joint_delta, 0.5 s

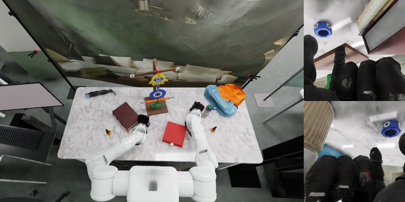R joints -64 -68 66 -59 -66 31 12, 610 -350 47, 25 24 -94, -70 71 0, 36, tips -30 -142 183, -22 -180 179, -14 -128 91, -2 -131 77, 6 -133 70. L joints 68 -59 -29 -95 66 39 -21, 470 60 49, 8 -33 -94, 97 25 0, 36, tips -38 141 197, -20 176 195, -29 126 96, -17 127 82, -2 122 75. Camera -26 -5 1291, 49 2 -87, 1 -100 -1

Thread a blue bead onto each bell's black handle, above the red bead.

R523468502585506482443503t500500500i500501500r500500500 L507464502562497491541503t501501500l500500500
